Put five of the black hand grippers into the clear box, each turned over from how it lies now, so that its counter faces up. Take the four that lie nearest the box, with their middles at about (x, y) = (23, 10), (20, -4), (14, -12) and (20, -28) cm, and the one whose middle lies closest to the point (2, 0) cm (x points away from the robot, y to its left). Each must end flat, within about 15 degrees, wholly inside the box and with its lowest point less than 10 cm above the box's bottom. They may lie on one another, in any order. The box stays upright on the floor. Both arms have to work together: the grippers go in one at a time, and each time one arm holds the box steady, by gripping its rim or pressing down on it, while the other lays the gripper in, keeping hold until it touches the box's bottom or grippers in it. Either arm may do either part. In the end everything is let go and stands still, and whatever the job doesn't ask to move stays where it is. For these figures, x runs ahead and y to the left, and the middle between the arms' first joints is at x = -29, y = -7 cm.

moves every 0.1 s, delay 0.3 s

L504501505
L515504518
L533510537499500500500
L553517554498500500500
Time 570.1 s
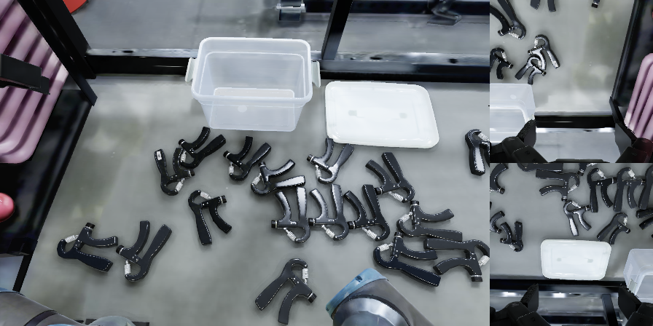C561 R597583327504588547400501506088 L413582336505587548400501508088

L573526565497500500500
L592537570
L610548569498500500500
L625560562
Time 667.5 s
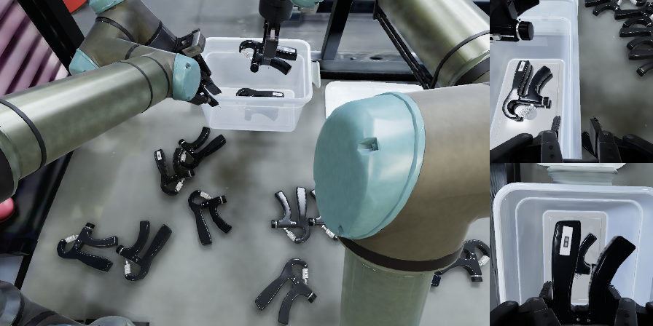C561 R509636410487599500494500400061 L478648383553585496493500400035

hold
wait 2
L500499501499499500465
L500499501499498500465
L500499501499498500466
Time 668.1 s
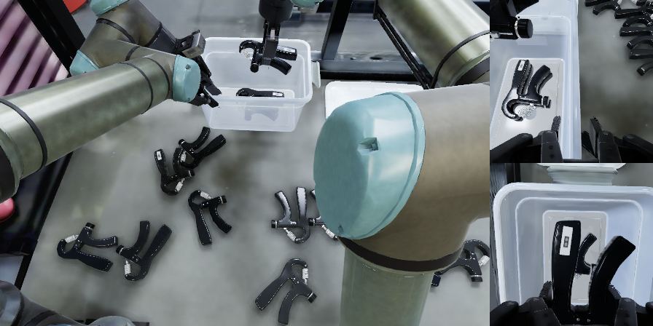C561 R509636410487599500494500400061 L478648383553585496493500400035

L500499500500499500480
L500499500500500500489
L500499500500500500489
R497522503500501500490 L500499500500500500489
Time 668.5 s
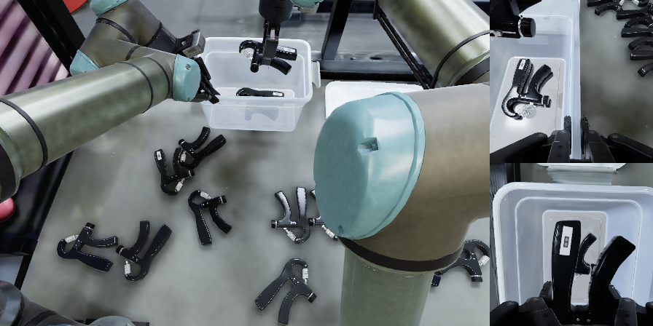C561 R509636410487599500494500400061 L478648384553585497494499400012

R491569508500503500490
R486611508500505501490
R487604502500505501490
R493556498
R497516498
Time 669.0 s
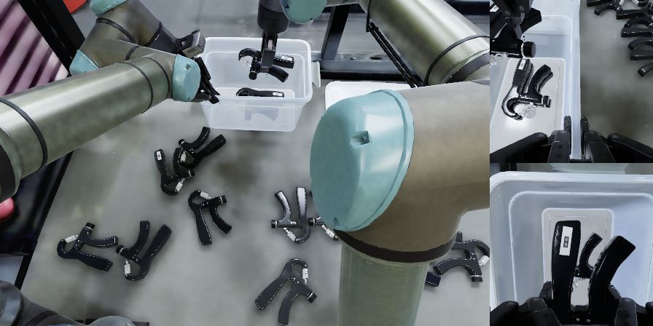C561 R507656412487599501491500400061 L478648384553585496494499400012

hold
hold
hold
R499502500
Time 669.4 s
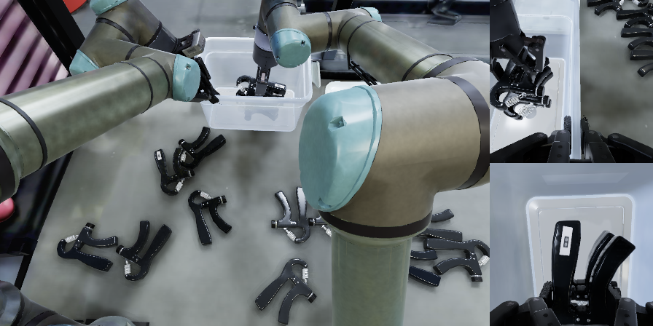C561 R505670412487599501489500401061 L478648384553585497494499400012

R499504500
R499505500
R499505500
R499504500
R500504500
R500503500
R500503500
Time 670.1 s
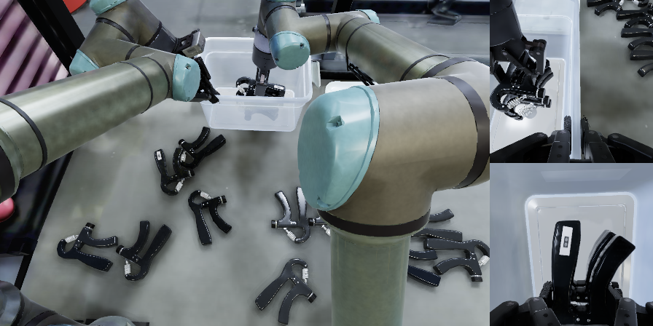C561 R505672412487599501489500401061 L478648384553585497494499400012

R500503500
R500503500
R500503500
R500503500
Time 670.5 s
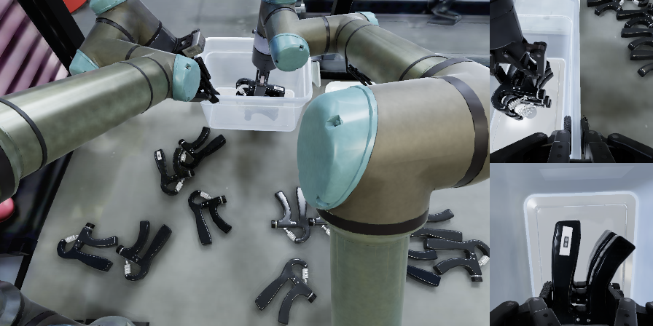C561 R505673412487599501489500401061 L478648384553585497494499400012

R500503499
R500503499
R500503500
R499503500
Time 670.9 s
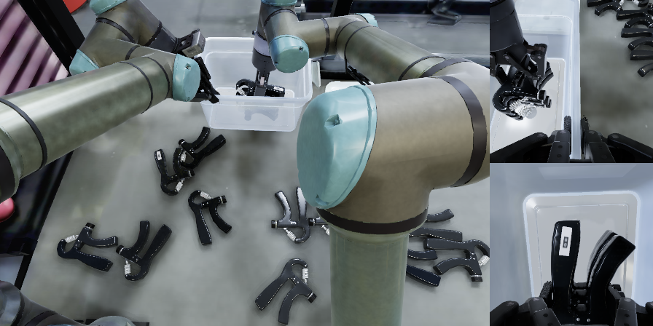C561 R505674412487599501489500401061 L478648384553585497494499400012

R499503500
hold
hold
hold
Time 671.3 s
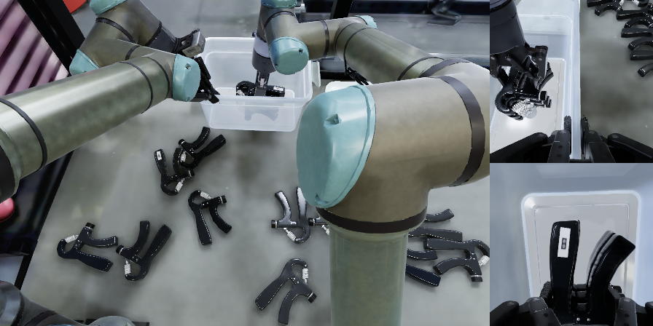C561 R505675412487599501489500401061 L478648384553585497494499400012

hold
R501501500499500499514
R502501500499500499513
R502500500499500499513
R501499501500500500507
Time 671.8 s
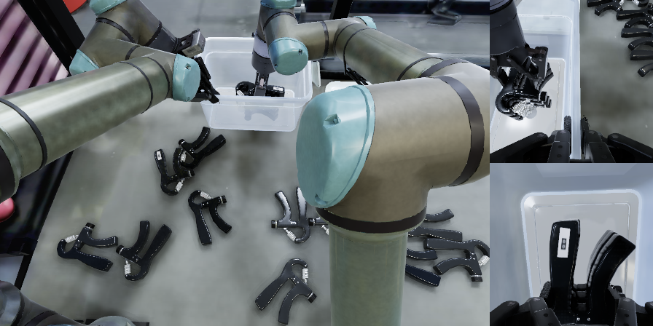C561 R505675412487599501489500401060 L478648384553585497494499400012

hold
hold
hold
hold
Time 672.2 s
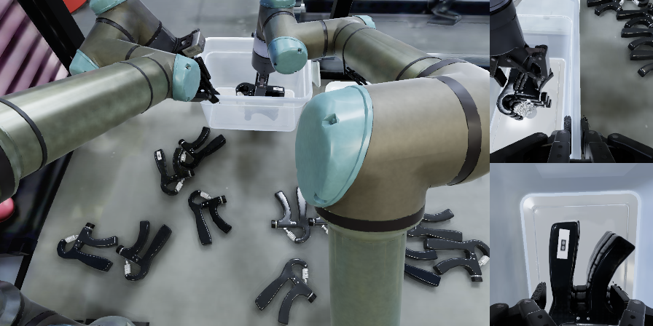C561 R505675412487599500489499401073 L478648384553585497494499400012

L500500500500500500524
L500500500500500500524
R500493500 L500494500500500500524
R500487500 L500488500500500500515
R500482500 L500483500
R500481500 L500483500
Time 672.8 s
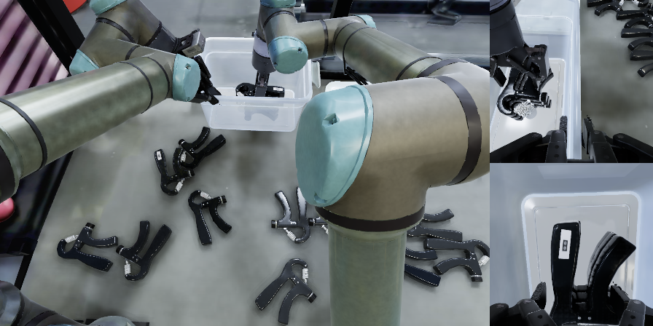C561 R505675412487599500489499401073 L478648384553585497494499400033

R500481500 L499483500
R500481500 L499483500
R500486501 L499488500
R500492500 L500494500
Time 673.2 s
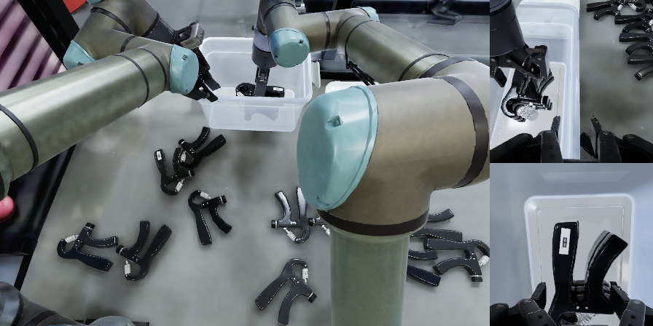C561 R505669411487599500489499401073 L478642384553585497494499400035

R500497500
hold
hold
hold
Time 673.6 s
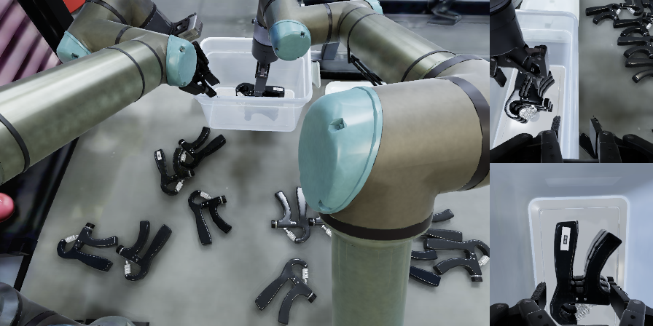C561 R505666412487599500489499401073 L478639384553585497494499400035

R511483500500499498500
R536449498500498493500
R558418493500496488500
R555421491500497489500
R530457494500498494500
R509488498
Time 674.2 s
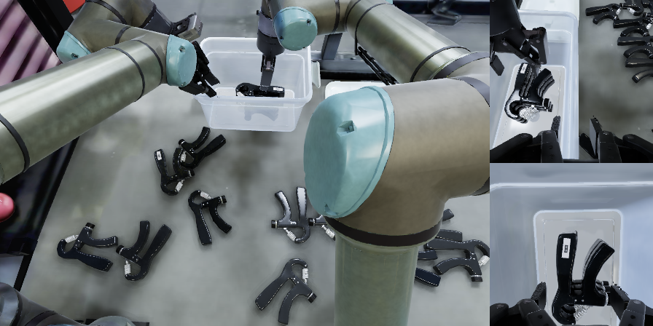C561 R516652411495600500491499400073 L478639384553585497494499400035

hold
hold
hold
hold
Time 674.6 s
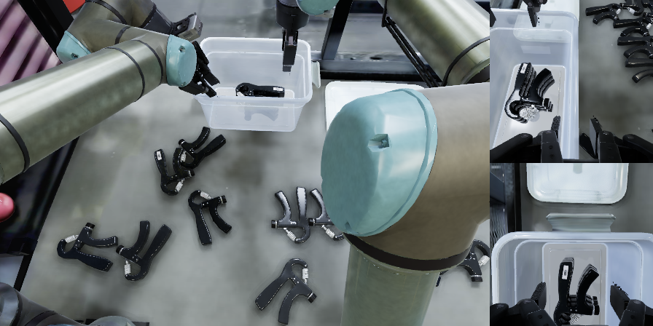C561 R523641409500600500492500400073 L478639384553585497494499400035

L501501491502502501500
L501503470507507502500
L500506444512513504500
L497510428516517505500
L494512430516516506500
L493511450512512504500
L496506476505506502500
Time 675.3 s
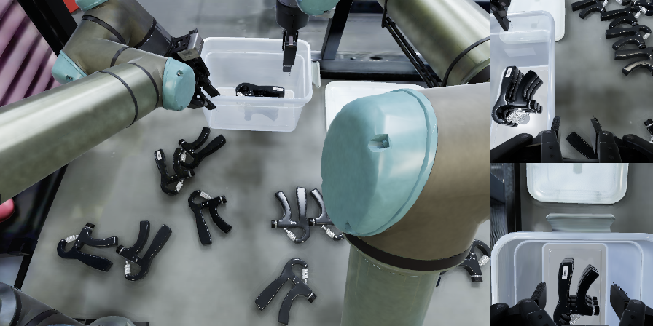C561 R523641409500600500492500400073 L477640368549587501482511402035

L499503494
hold
hold
hold
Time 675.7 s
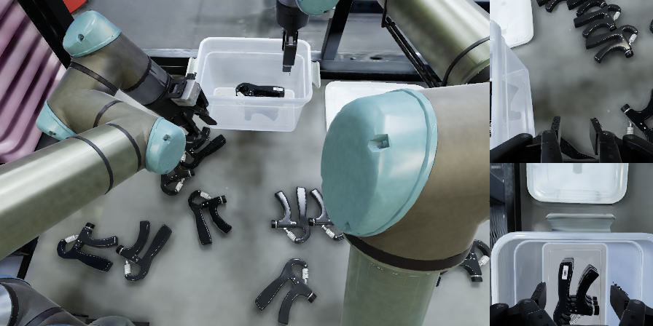C561 R523641409500600500492500400073 L476643355546589505471520406035

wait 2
L500501501501501500500
L500504503503503501500
L499509506506506502500
L498515510509509504500
L497518513512512505500
L497521516515515506500
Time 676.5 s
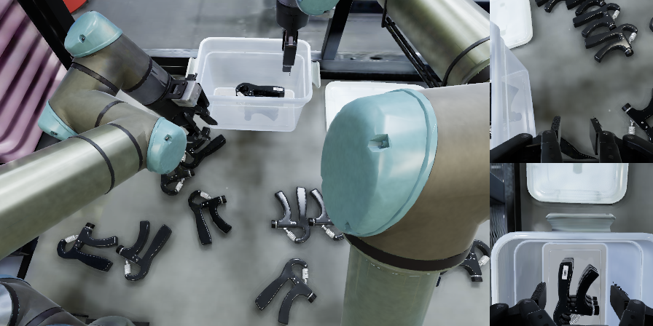C561 R523641409500600500492500400073 L476644356546589506468523408035

L497524518517518508500
L496526519518520509500
L495527520519522511500
L494527520520523511500
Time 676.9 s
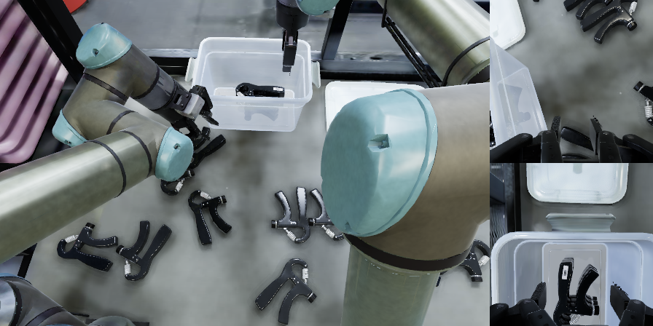C561 R523641409500600500492500400073 L475651362541590514450535421035

L494527521521524513500
L493526520521523514500
L492525519521523515500
L491523517520523516500
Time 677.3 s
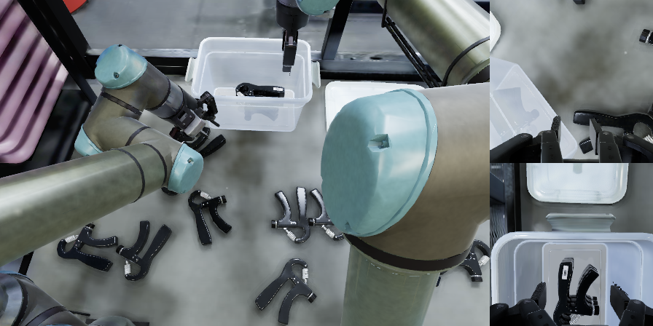C561 R523641409500600500492500400073 L473660369535590526426543449035

L490520515519523516500
L490518514518521517500
L490516512516520516500
L490514511515518516500
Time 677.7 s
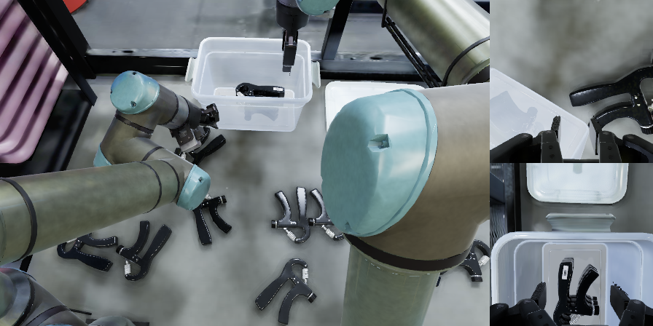C561 R523641409500600500492500400073 L470668376527587541408536484035

L490511509513516515500
L491509507512514514500
L492507505510512513500
L493506503508509511500
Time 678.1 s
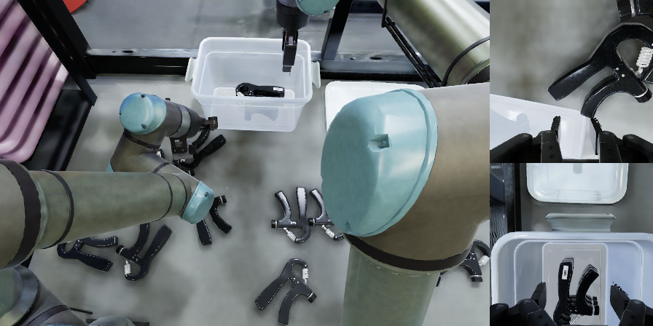C561 R523641409500600500492500400073 L467673380521583552402517512035

L494504502506506508500
L496503501503504504500
L498502501501502502500
hold
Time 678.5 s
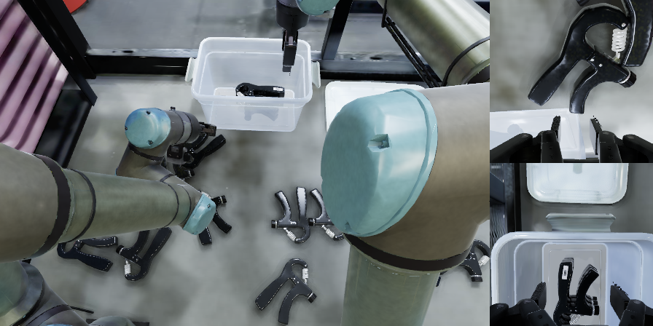C561 R523641409500600500492500400073 L465675382517579558403502525035

hold
hold
hold
L500504501
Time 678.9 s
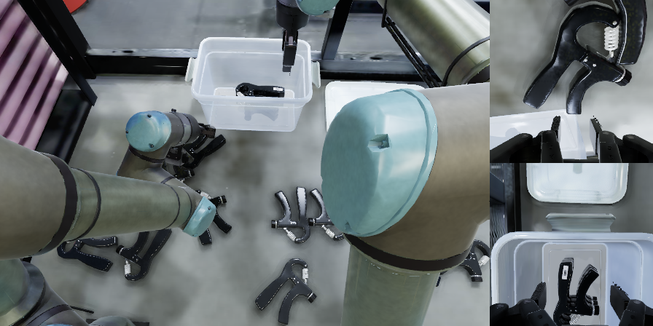C561 R523641409500600500492500400073 L464676382517579559404500527035

L500508502
L501510502
L501509502
L501508502
L501507502
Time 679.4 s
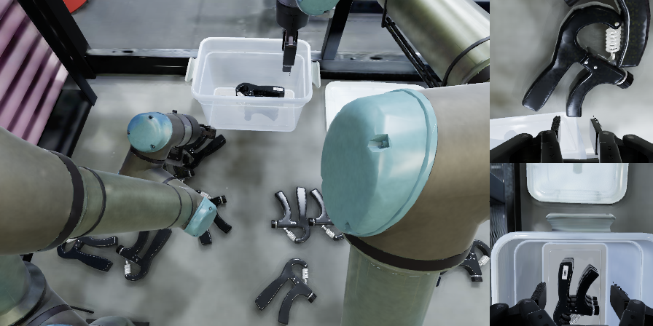C561 R523641409500600500492500400073 L465678383516579559404500527035

L500506502
L500506502
L500505502
L500505501
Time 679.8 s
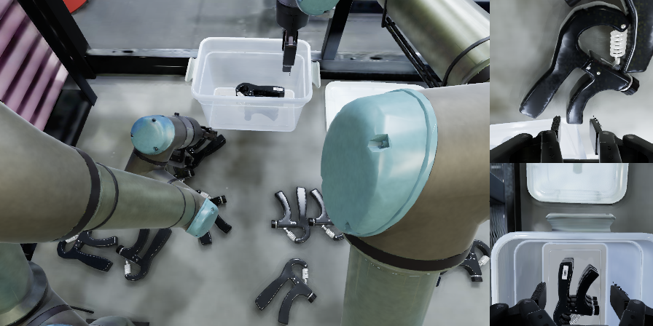C561 R523641409500600500492500400073 L465681383516579559404500527035

L500504501
L500504501
L500504501
L500503501
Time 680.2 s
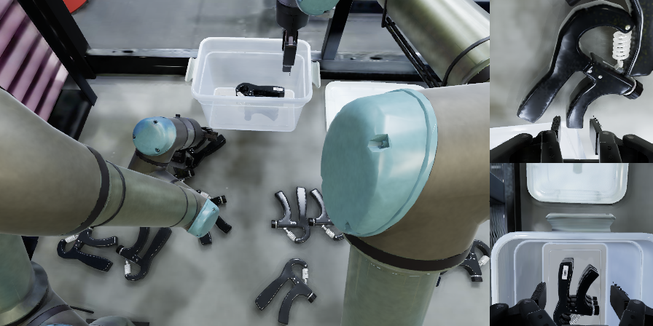C561 R523641409500600500492500400073 L465683384516579559404500527035

L500503501
L500502501
L500503501
L500502501
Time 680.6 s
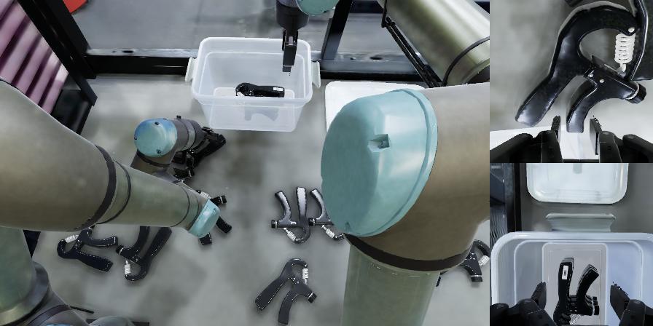C561 R523641409500600500492500400073 L465684384516579559404500527035

L500502501
L500502501
L500503501
L500503501
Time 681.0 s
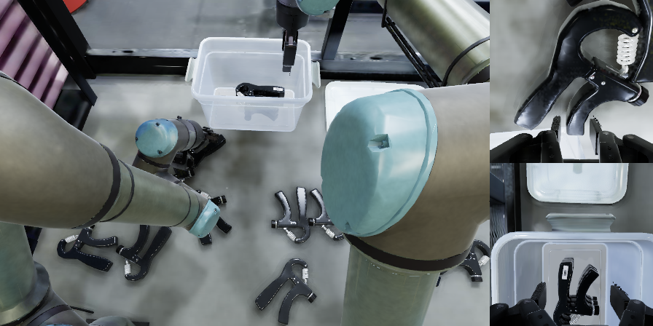C561 R523641409500600500492500400073 L465685384516579559404500527035

L500502501
L500502501
hold
hold
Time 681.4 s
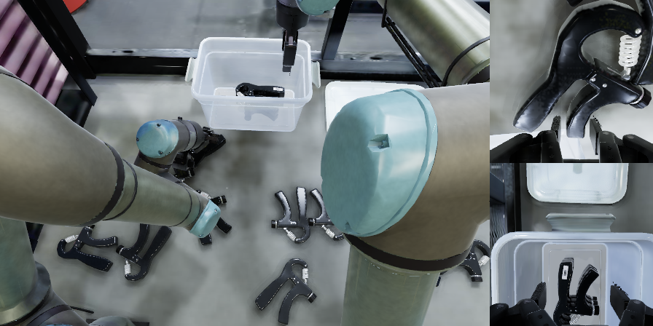C561 R523641409500600500492500400073 L465686384516579559404500527035

hold
hold
L500500501501500500465
L500500500501500500465
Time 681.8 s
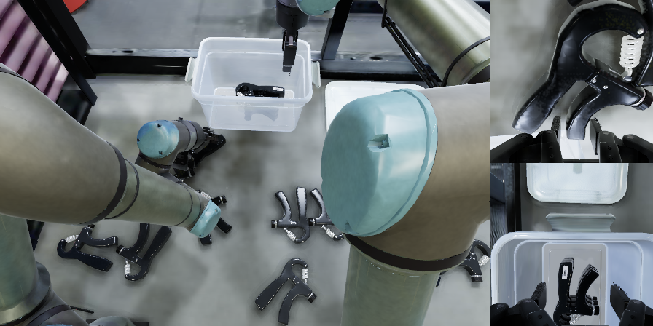C561 R523641409500600500492500400073 L465686384516579559404500527035

L500500500501500500465
L500501499500501500476
L500500499500501500476
L500500500500500500476
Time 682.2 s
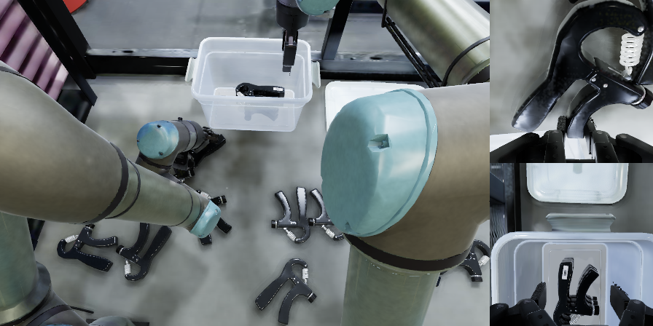C561 R523641409500600500492500400073 L465686385516579560404500527024

hold
hold
hold
hold
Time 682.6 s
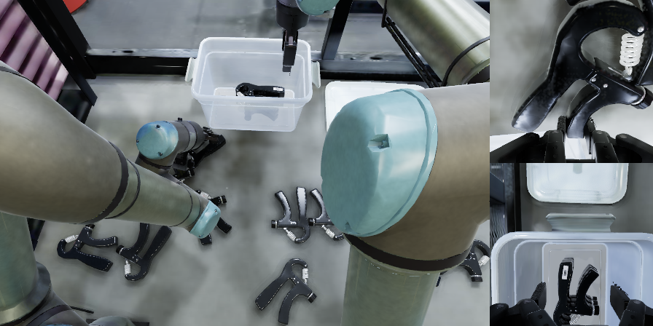C561 R523641409500600500492500400073 L465686385517579560404500527024

L500494499
L500488499
L500483499
L500482500
L500487500
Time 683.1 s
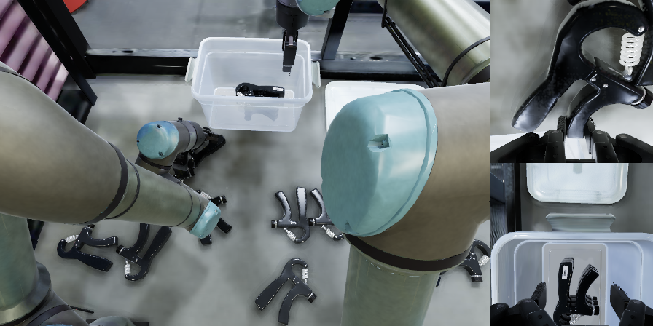C561 R523641409500600500492500400073 L465685384516579559404500527024

L500489496
L500490492
L500487489
L500487489
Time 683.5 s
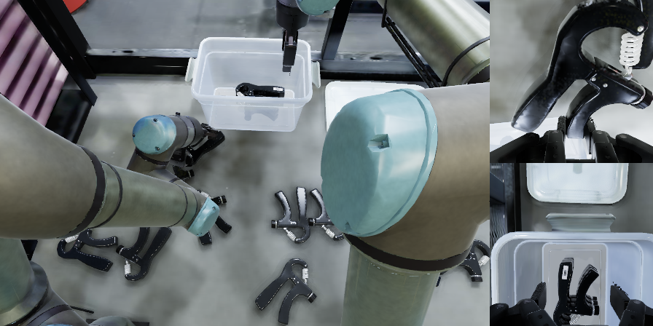C561 R523641409500600500492500400073 L465680384516579559404500527024

L500491492
L500495496
L500498500
L500498501
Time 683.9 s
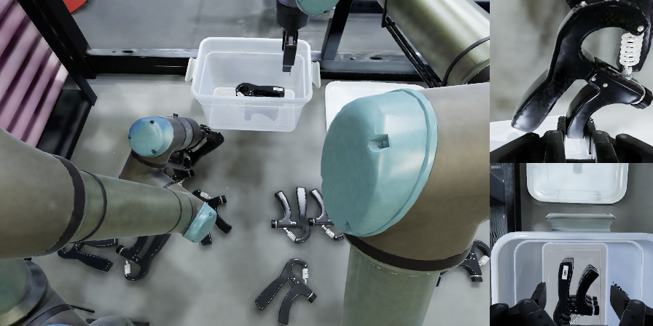C561 R523641409500600500492500400073 L465677380516579559404500527024

L500498501
L500498501
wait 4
L501500500499500499490
L503499499499499497490
L505499497498498495490
L508498496497496492490
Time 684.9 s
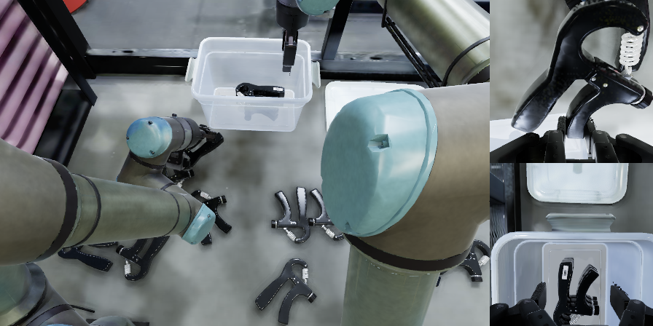C561 R523641409500600500492500400073 L465676380517579560404500527024

L511498494494495489490
L514496493493493486490
L516494492492492484490
L518493491490490483490
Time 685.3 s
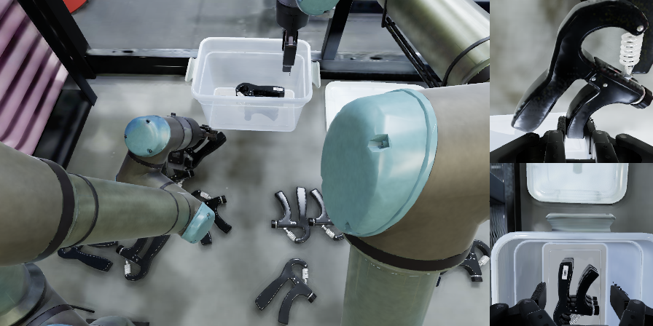C561 R523641409500600500492500400073 L468675379521579557403510523024

L520491490488489481490
L522489488487489480490
L522487486486488479490
L523485485484487478490
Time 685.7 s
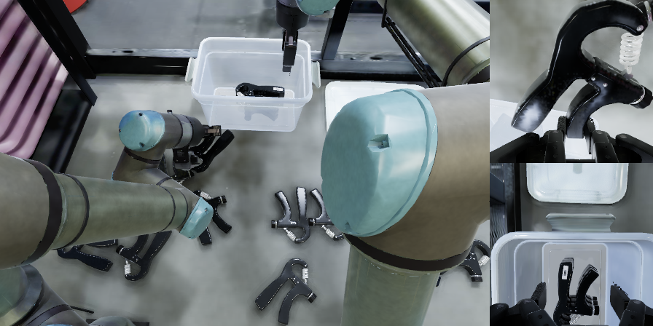C561 R523641409500600500492500400073 L474673375532580551406532509024

L524483483481487477490
L524480482480487477490
L524477480478487477490
L523475480477486478490
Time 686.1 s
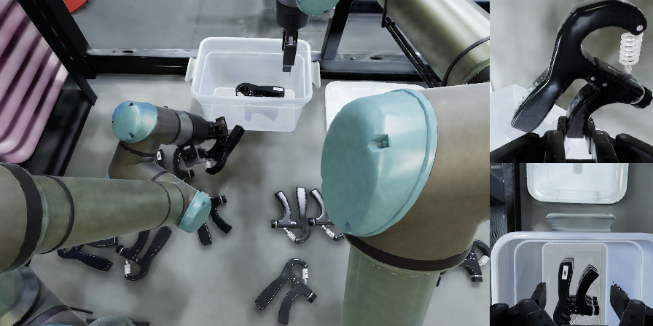C561 R523641409500600500492500400073 L482667370547578541418556487024

L523473479475487478490
L521470478474487479490
L520468477473488479490
L518466476472489481490
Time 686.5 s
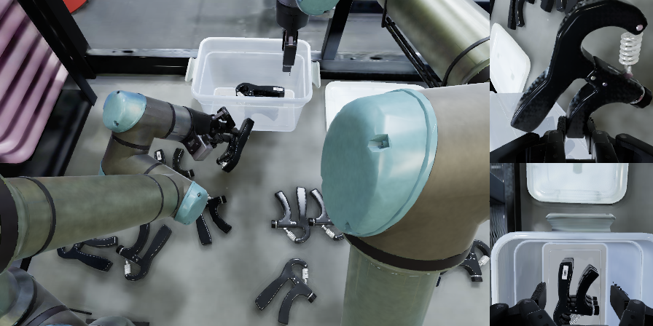C561 R523641409500600500492500400073 L491659363563573529441568457024

L516465476471490482490
L514463476470491483490
L512463476470492484490
L511463476471493486490
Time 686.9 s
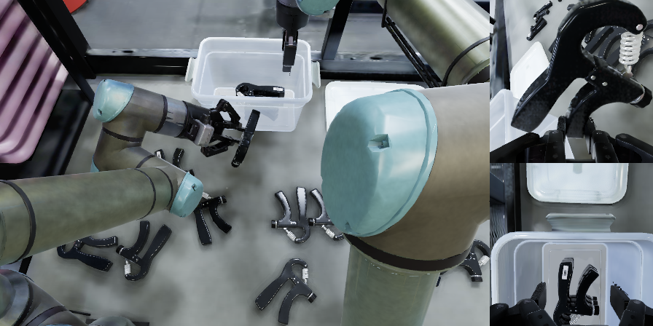C561 R523641409500600500492500400073 L498647354576563515465559427024

L509463476471494487490
L507464477472495489490
L504465479473497490490
L503466480475498491490
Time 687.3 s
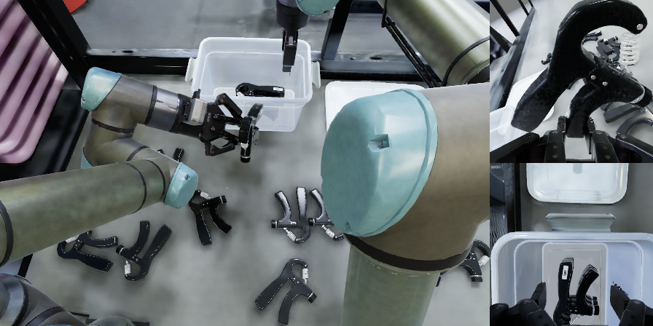C561 R523641409500600500492500400073 L502633345586551501482533407024

L501468481476498492490
L501470482478499494490
L499472484480499495490
L499476487483500496490
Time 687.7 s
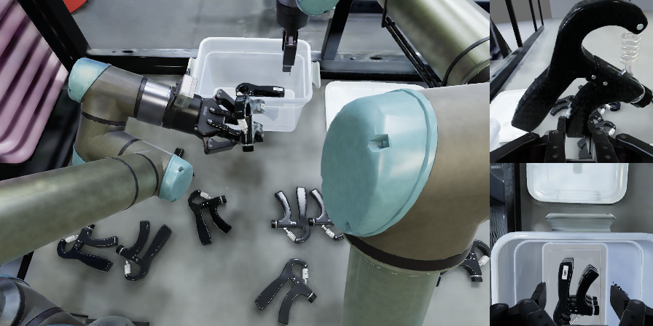C561 R523641409500600500492500400073 L503621338592538490487503401024

L498480489485500496490
L499485491488501497490
L499489493491500498490
L500494496495500499490
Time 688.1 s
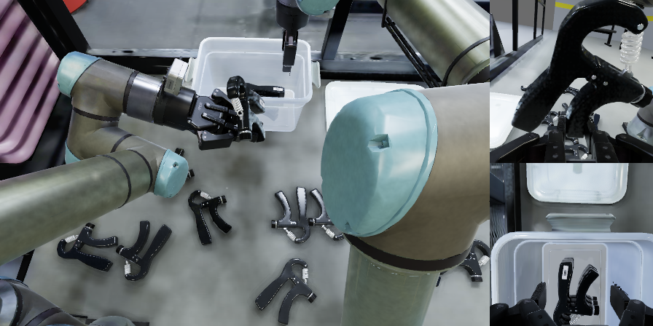C561 R523641409500600500492500400073 L503611333594530482487481403024

L500497498
hold
hold
hold
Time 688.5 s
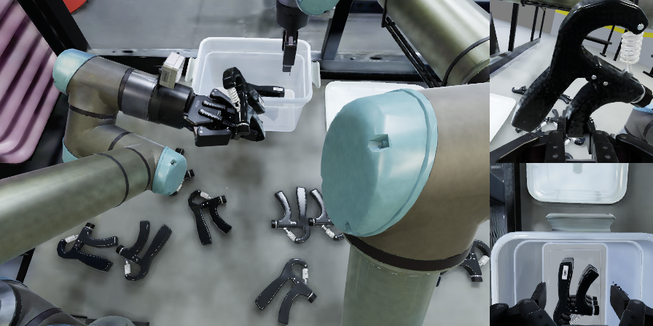C561 R523641409500600500492500400073 L502608331594526480487474404024

hold
R500499497500499501500
R500495486498497504500
R499490471495493509500
R499484455492490514500
R496479443491488520500
R492473432492487525500
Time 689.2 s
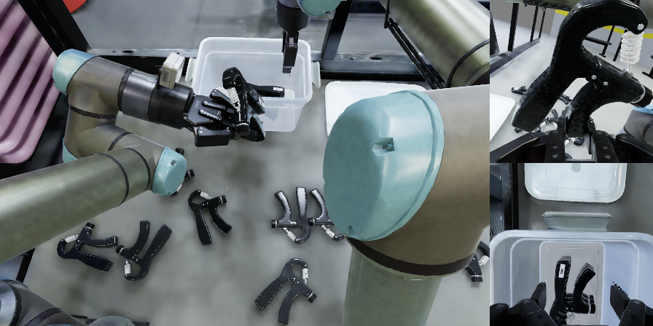C561 R523639404495600497496497400073 L502608331594526480487474404024

R488466426494487529500
R483461422497488532500
R480456423500490534500
R477454427503493535500
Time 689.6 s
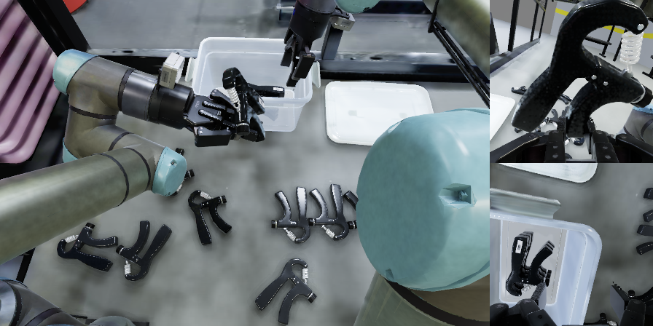C561 R520631381469594484514488402073 L502608331594526480487474404024

R477453434507496535500
R478454443510500534500
R480458453512502531500
R483462463513505528500
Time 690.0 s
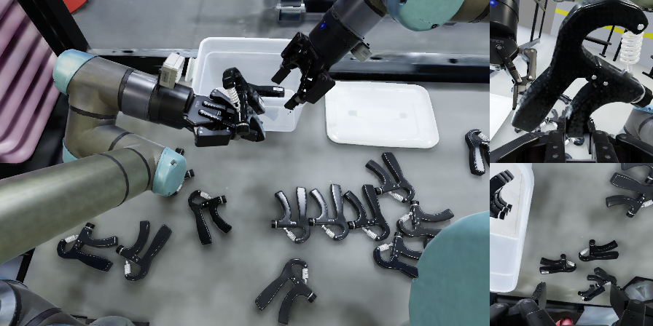C561 R512614355434572481527500404073 L502608331594526480487474404024

R487468473513506523500
R491475481511507519500
R494482488509506513500
R497490493505505508500
